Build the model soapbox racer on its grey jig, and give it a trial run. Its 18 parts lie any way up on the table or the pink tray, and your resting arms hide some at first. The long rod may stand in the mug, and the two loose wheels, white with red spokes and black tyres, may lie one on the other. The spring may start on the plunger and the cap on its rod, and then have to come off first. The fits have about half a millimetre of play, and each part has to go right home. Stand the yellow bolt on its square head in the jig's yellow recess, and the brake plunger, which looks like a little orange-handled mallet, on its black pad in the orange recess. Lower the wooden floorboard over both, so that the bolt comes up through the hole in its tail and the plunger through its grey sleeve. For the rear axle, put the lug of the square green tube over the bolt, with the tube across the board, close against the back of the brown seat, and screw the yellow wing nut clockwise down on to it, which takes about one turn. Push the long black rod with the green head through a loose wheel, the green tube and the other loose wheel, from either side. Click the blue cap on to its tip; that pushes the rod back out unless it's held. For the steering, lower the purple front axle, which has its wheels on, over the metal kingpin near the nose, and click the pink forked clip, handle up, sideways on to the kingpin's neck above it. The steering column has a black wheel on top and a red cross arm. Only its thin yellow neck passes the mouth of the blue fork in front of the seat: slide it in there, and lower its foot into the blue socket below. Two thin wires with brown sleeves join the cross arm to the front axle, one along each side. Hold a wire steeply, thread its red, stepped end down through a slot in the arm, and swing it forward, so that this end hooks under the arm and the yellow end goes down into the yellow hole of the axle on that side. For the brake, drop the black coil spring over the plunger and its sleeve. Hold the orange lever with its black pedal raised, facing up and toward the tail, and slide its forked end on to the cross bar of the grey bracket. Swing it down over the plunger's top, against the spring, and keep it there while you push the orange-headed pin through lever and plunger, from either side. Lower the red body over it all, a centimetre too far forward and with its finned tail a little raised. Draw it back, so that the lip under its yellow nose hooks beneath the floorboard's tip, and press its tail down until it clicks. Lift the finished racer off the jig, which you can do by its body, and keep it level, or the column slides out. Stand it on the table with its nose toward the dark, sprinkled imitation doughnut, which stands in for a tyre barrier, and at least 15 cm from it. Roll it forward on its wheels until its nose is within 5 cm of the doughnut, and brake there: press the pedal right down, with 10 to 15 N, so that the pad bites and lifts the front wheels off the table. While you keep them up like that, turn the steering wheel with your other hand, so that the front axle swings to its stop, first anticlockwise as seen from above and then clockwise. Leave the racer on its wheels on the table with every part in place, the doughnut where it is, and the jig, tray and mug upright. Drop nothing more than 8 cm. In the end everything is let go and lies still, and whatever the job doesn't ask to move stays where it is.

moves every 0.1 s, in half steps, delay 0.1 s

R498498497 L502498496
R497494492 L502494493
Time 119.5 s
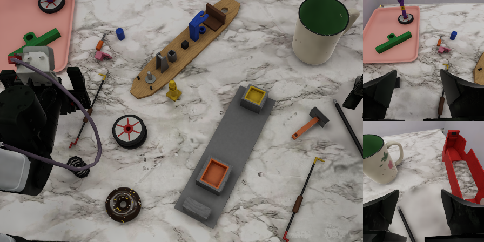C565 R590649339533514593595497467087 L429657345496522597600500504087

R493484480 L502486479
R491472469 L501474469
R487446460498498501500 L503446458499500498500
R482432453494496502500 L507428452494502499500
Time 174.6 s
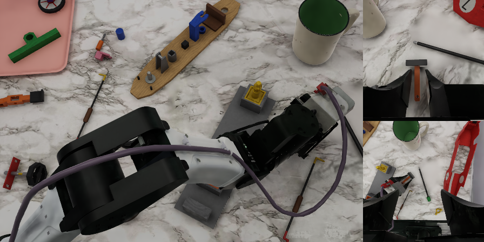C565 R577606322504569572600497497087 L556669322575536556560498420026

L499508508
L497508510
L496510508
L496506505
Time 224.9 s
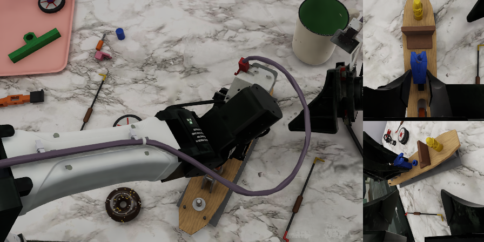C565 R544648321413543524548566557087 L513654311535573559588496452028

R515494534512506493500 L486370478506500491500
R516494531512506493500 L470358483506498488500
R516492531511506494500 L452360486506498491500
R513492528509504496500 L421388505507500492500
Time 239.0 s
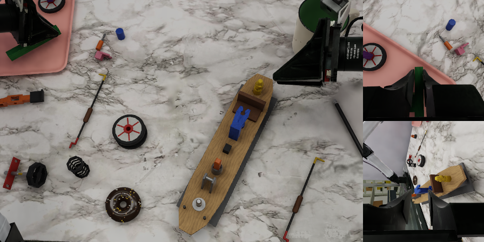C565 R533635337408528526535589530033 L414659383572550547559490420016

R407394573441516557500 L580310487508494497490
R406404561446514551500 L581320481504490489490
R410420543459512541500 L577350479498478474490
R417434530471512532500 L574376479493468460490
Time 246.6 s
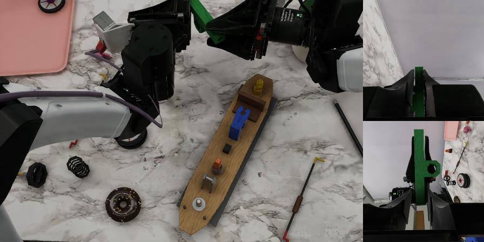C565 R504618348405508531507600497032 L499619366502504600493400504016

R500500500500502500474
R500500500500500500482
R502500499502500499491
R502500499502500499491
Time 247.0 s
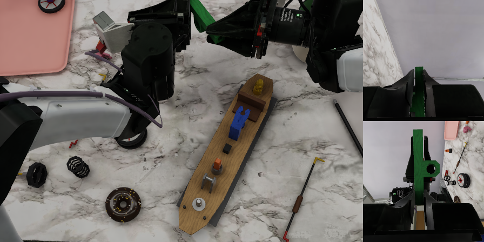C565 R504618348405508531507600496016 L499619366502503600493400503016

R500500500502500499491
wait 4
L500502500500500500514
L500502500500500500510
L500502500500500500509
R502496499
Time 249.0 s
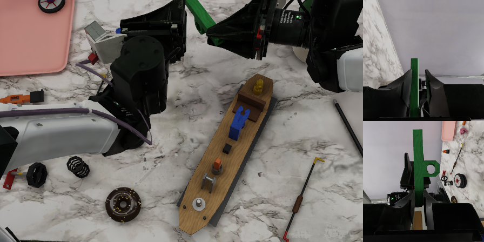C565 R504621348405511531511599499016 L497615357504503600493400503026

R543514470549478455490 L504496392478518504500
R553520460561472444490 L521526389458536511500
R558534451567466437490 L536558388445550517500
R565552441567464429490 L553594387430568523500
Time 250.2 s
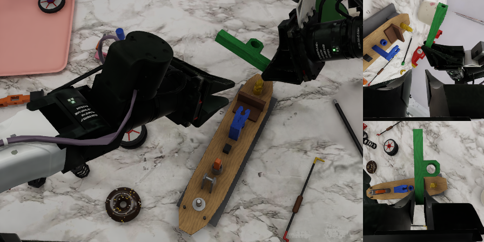C565 R530633336428560535556521580016 L513620316561557555524420555026

R535566466525482461490 L532546496488510501500
R522560479515488474490 L524520502496506498500
R513554488511492484490 L520508503
R502540493506494491490 L517508502
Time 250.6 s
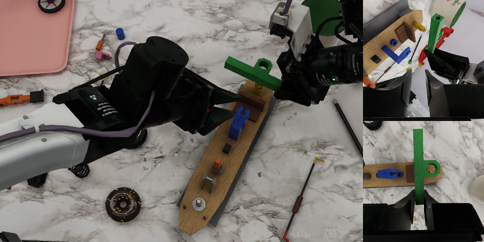C565 R536641332437568537552501586016 L515626315562561549529424559026

R497532492504494495490 L514510502
R494524492 L513512500
R493524488 L513514500
R494524485 L510514500
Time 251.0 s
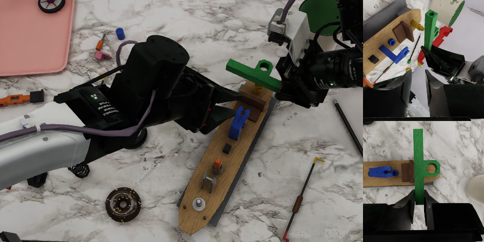C565 R537643333438568539551496586016 L516626316563561549528424559026

R495522484494496499490 L507506500
R494522482494496499490 L504500499
R495520484494496499490 L502496499
R496514488
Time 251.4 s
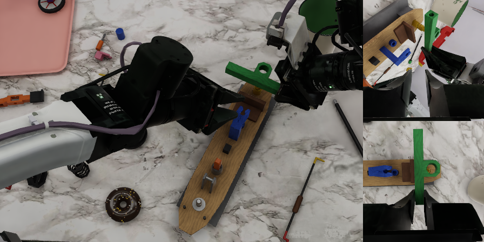C565 R536645332438569538550496587016 L517627316563561547529425559026

R498506497
R499504498
hold
hold
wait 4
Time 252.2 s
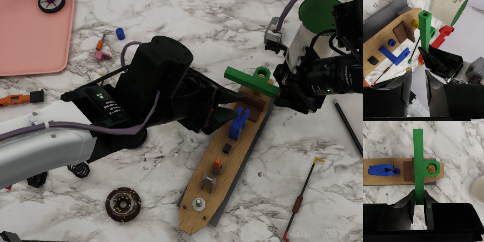C565 R536646331438569537549497587016 L517627316563561547529425559026

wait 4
R500502500
R500506500502500499490
R500510500
R501512502
R500510503
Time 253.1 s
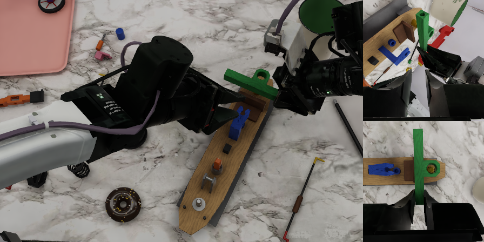C565 R536647330438569537549497587016 L517627316563561547529425559026

R501510504
R501510504
R501512504
R501512504
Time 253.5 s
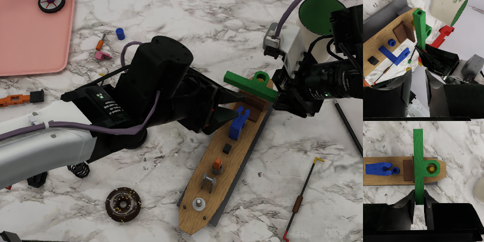C565 R536649330438569537549497587016 L517627316563561547529425559026

R501512504
R501512504
R500512503
R501514502
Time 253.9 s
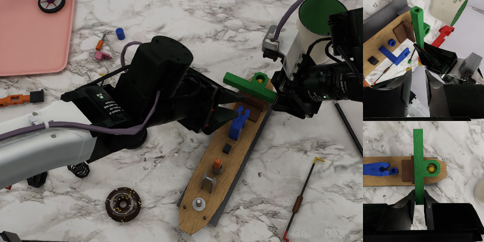C565 R536651331438569537549497587016 L517627316563561547529425559026

R502512499
R502512499
R503512498
R505512496
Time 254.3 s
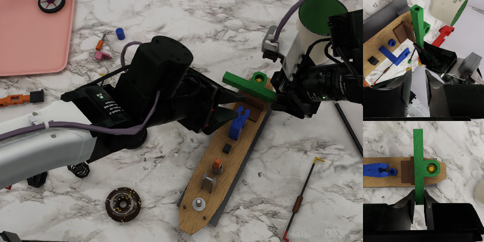C565 R536651331437568538548496587016 L517627316563561547529425559026

R505512496
R505512496
R505512496
R505512496
R505512496
R505512496
R505512496
R505512496
R505512496
R505512496
R505512496
R505510496
R505508496
R505502496
R505498496
R506490495
R506484495496502495490
R506478495
R506474495496504495490
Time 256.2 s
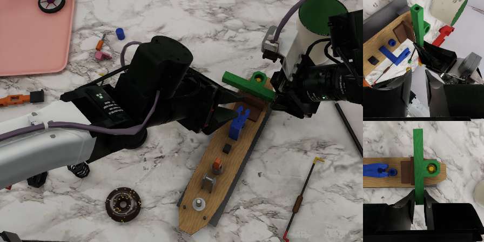C565 R536651331437568538548495588016 L517627316563561547529425559026

R505472496
R502470499
R500470500
R498468504
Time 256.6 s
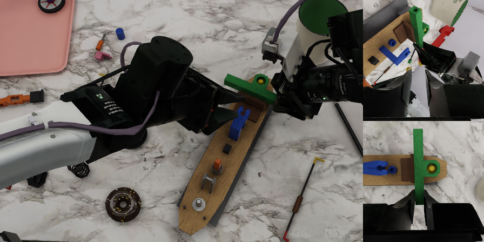C565 R537652331439570537549496587016 L517627316563561547529425559026

R498466504
R498466504
R498468504
R496472505
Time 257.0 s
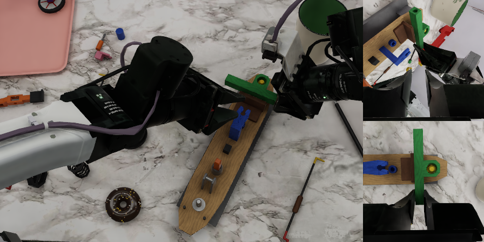C565 R537651330440571536549497587016 L517627316563561547529425559026

R496474505505500504490
R495480506505500504490
R495486506505500504490
R496494505
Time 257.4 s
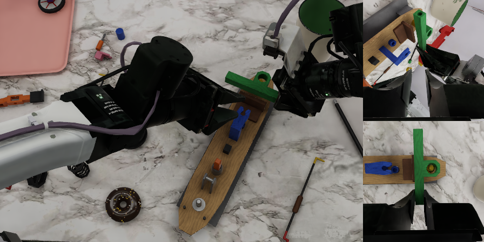C565 R537648330440571537549497587016 L517627316563561547529425559026

R496498505
R496498505
R496498505
R496498505
R498498504
hold
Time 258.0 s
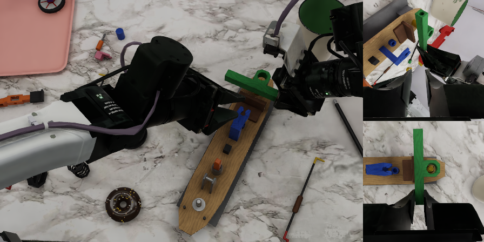C565 R536648331439570537549496587016 L517627316563561547529425559026

hold
hold
R502504499
R502504499
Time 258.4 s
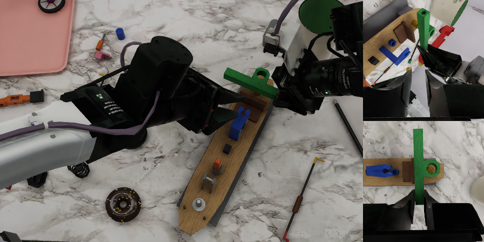C565 R536647331439569538549496587016 L517627316563561547529425559026

R502504499
R502504496
R502504496
R502506496
R502508496
R502512496
R502516496
R504520495
R502524493
R502526493
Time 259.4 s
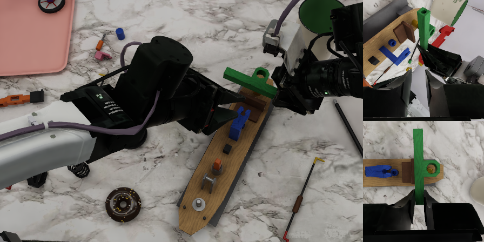C565 R536648331438569539549495587016 L517627316563561547529425559026

R504528495
R502528496
R502530496
R502528496
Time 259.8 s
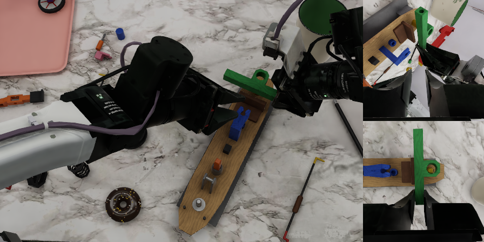C565 R536649331438568539549494587016 L517627316563561547529425559026

R504530495493500498490
R502528493493500498490
R504528492492500499490
R502528493492500499490
R504528492492500499490
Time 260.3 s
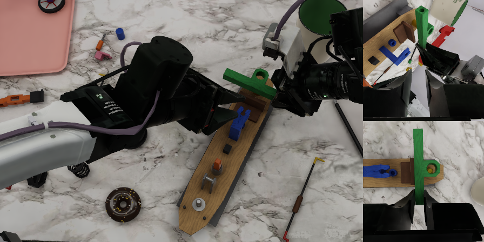C565 R536649332438568540549494587016 L517627316563561547529425559026

R504526492493502498490
R505520494495502496490
R506516495495502496490
R508516494494502495490
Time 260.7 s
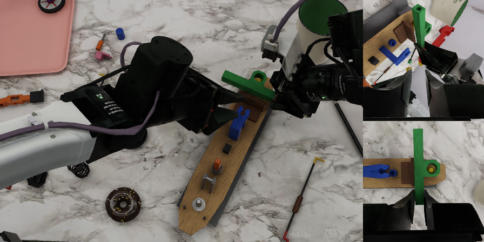C565 R535650332437567539548495587016 L517627316563561547529425559026

R508516494494502495490
R508516494494502495490
R508516494494502495490
R508516494494504495490
R508516494494504495490
R510516493494504495490
R510516493494504495490
R510516493494504495490
R510514493494504495490
R510512493494504495490
R510506493494504495490
R510502493494504495490
R510494493494502495490
R510488493494502495490
R510484493494502495490
R507478492494502495490
R505476494496502495490
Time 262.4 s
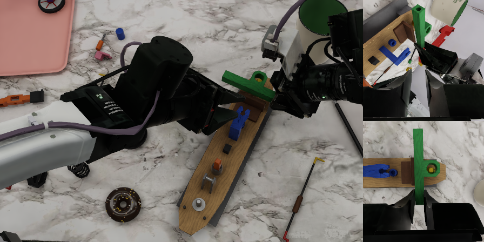C565 R535650331437568538549496587016 L517627316563561547529425559026

R504476495
R503476498
R503476498
R503476498
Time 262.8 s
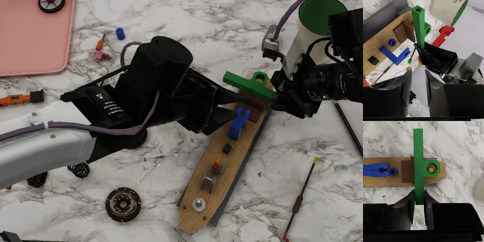C565 R536650331438569538549496587016 L517627316563561547529425559026

R500476500
R495474504
R494476505505498504490
R492478506506498505490
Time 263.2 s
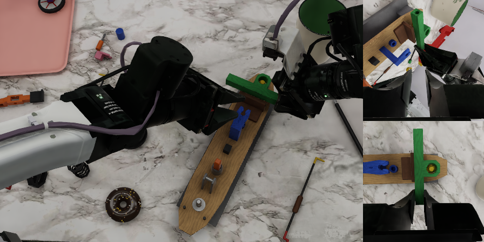C565 R537650330441572536550498587016 L517627316563561547529425559026

R492480506506498505490
R490484507506498505490
R490488507505498504490
R492494506
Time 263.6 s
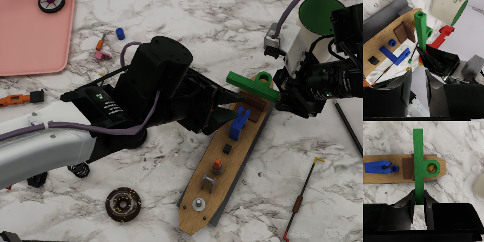C565 R537648330440571537550497587016 L517627316563561547529425559026

R492496506
R495496506
R496498505
R498498507
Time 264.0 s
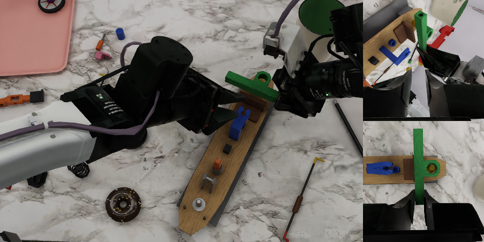C565 R537648330440571537549497587016 L517627316563561547529425559026

R498498507
R499498506
hold
hold
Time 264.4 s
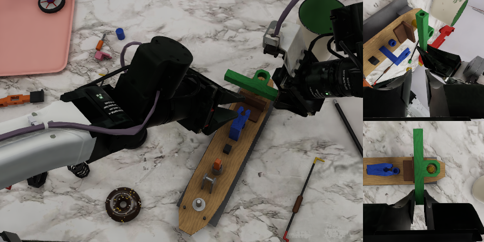C565 R536647330439570537549496587016 L517627316563561547529425559026

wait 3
R500504500
R501506502
R503510500
R503514500
R503518500
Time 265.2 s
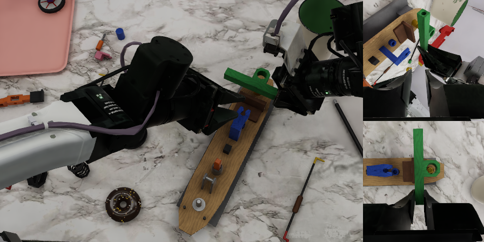C565 R536647331439569538549495587016 L517627316563561547529425559026

R503524498
R504530495
R504536492
R506542488493502498490
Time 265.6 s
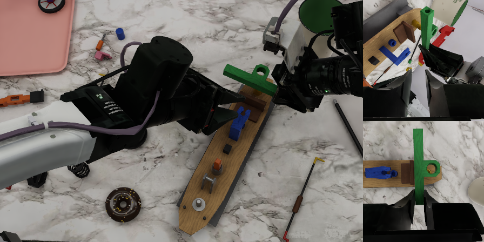C565 R536646333438568540549493587016 L517627316563561547529425559026

R506546485492502499490
R508548481490500497490
R507548480488500497490
R509546478488500497490
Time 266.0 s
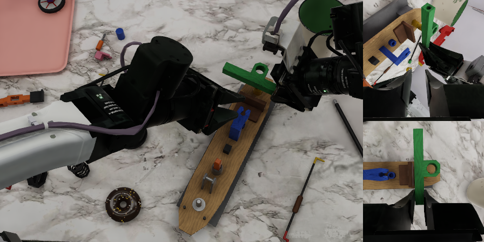C565 R535647334438567541549492587016 L517627316563561547529425559026

R509542478488500497490
R509540478490502497490
R509538478490502497490
R509540478489502496490
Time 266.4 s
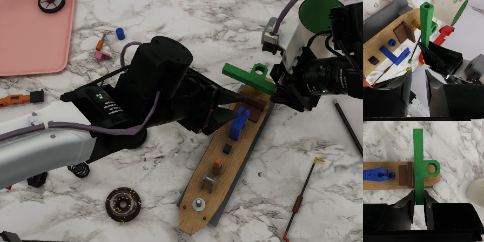C565 R535648334438567541549493587016 L517627316563561547529425559026

R508534481489502496490
R512532479486502495490
R512532479486502495490
R513532478485502494490
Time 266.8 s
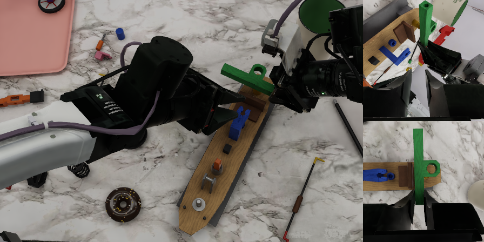C565 R535648334437565542549492587016 L517627316563561547529425559026

R513532478485502494490
R513530478485502494490
R513530478485502494490
R513530478485502494490
R513530478487502492490
R513530478487502492490
R513528478487502492490
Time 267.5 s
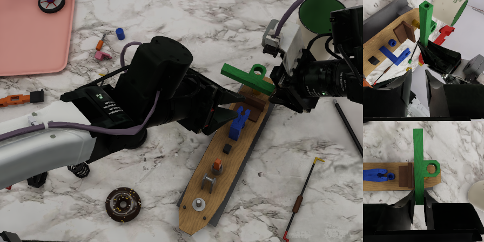C565 R535648334436565542549492587016 L517627316563561547529425559026

R513526478486504491490
R513522478486504491490
R513516478486504491490
R513508478486502491490
R513500478486502491490
R512496479487502492490
R512490479487502492490
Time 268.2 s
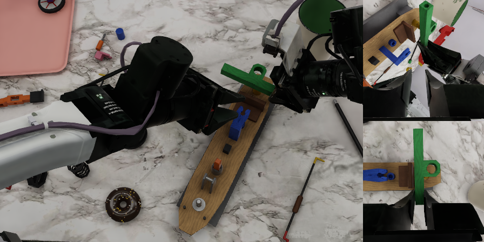C565 R535648334436565541549492587016 L517627316563561547529425559026

R510490480488502494490
R508488481491502494490
R508488484491502494490
R508488484491502494490
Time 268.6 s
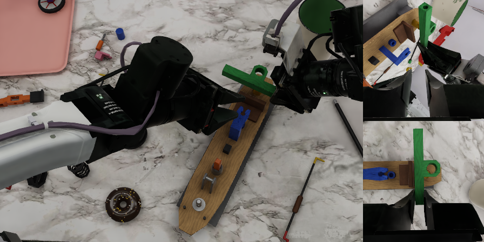C565 R535648333437566541549493587016 L517627316563561547529425559026

R508488484491502494490
R506488485492502496490
R506488488494502495490
R504490489
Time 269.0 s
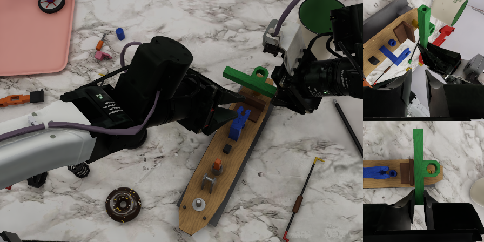C565 R536648332438568539549496587016 L517627316563561547529425559026

R502490496
R493480510508498504490
R491482512508498504490
R490482513508498504490
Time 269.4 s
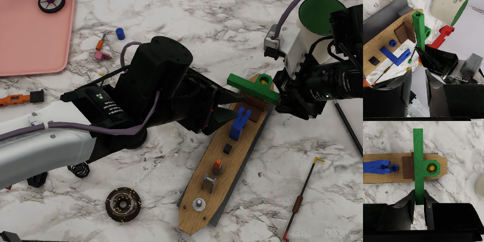C565 R538649329441572536550498586016 L517627316563561547529425559026

R490482513508498504490
R492482513508498504490
R492484513508498504490
R494486512508498504490
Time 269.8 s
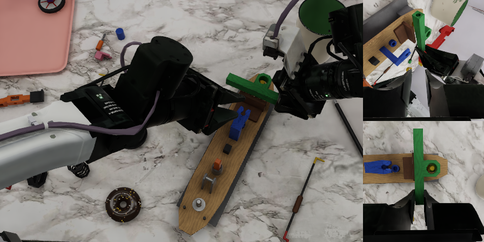C565 R537649329441572536550498587016 L517627316563561547529425559026

R496490511508498504490
R494492509505498504490
R494494509505498504490
R496496508
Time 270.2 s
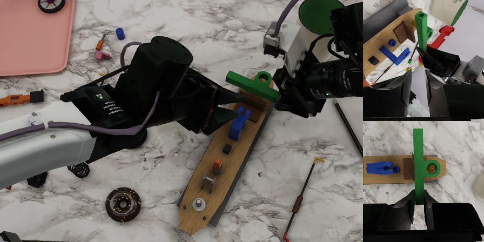C565 R537648330440571537550497587016 L517627316563561547529425559026

R497498510
R499498506
hold
hold
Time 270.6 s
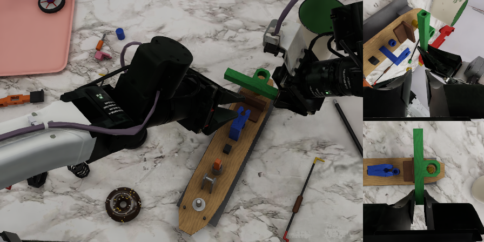C565 R536647331439570538549496587016 L517627316563561547529425559026

R503504500
R503504500
R503504500
R503504498
R503504500
R502504499
R502504499
R502504499
R502504499
R504506499
R502508499
R502510499
R503512500
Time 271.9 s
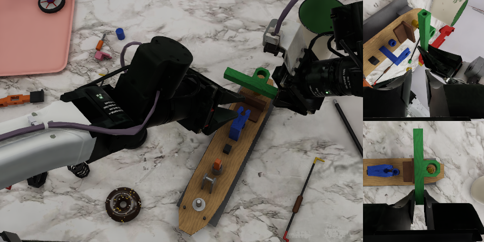C565 R536647331439569538549496587016 L517627316563561547529425559026

R504512502
R504512499
R506514498
R504514495
R500514490
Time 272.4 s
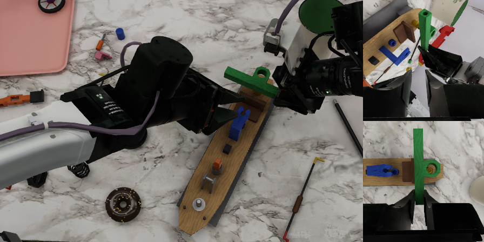C565 R536647331439569538549495587016 L517627316563561547529425559026

R497514490
R494516489
R497516492
R497516492494502499490
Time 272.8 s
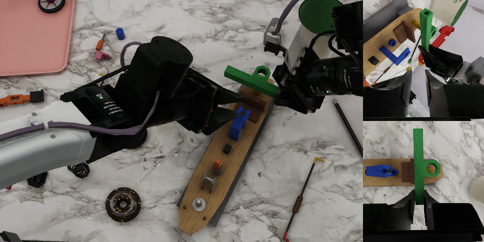C565 R536646332439569539549494587016 L517627316563561547529425559026

R501518494493502498490
R502518496493502498490
R503518498493502498490
R506518498493502498490
R508516497494502499490
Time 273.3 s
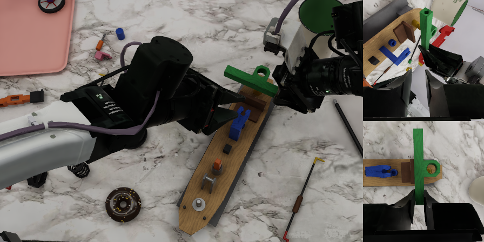C565 R536647332439569539549494587016 L517627316563561547529425559026

R509514496
R507512492
R507514490
R503514488
R498514484
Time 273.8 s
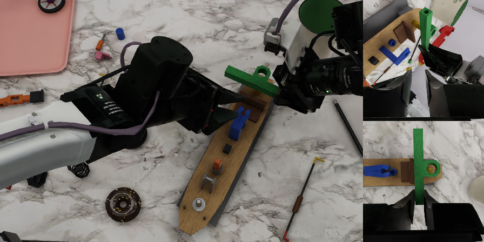C565 R536647332439569539549494587016 L517627316563561547529425559026

R498514484
R495514484
R498514487
R496514488
R497516490
R498518491494502499490
R500520493494502499490
R501522494494502499490
R502524493493502498490
R504528492493502498490
